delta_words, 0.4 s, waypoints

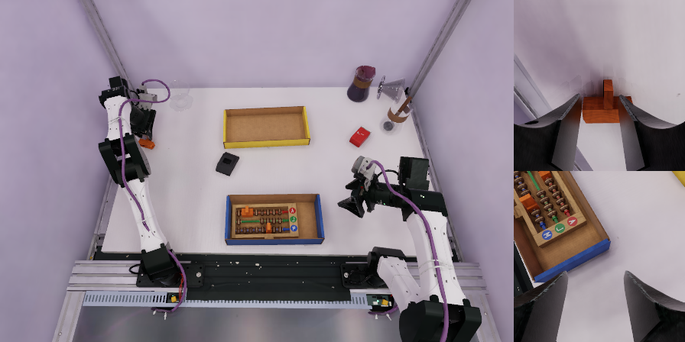R 235 795 368, -77 47 42, 48 1 88, 58. L -444 936 691, 11 94 31, 95 -1 -30, 38. Camera 966, -2 87 49, 100 2 0

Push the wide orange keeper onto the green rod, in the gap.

R right 0 tipaway 0 open 1 L right 6 down 7 away 3 ccw 1
